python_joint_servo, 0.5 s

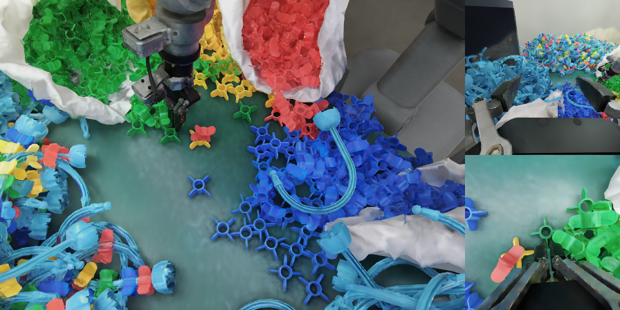R joints -138 -69 68 61 148 -38 18, 679 -190 15, 27 4 -96, 14 -99 0, 7. L joints 122 -34 -110 -138 -89 34 1, 418 339 387, 93 -26 -26, -26 -96 2, 88. Camera 801 144 541, -28 -35 -89, -76 65 -2
right.servo_j([-2.414, -1.210, 1.180, 1.060, 2.590, -0.657, 0.306])
right.gripper.move(0.007)
left.servo_j([2.130, -0.591, -1.922, -2.412, -1.559, 0.587, 0.022])
left.gripper.move(0.088)

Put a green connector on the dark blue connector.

right.servo_j([-2.426, -1.242, 1.187, 1.007, 2.602, -0.684, 0.304])
right.gripper.move(0.000)
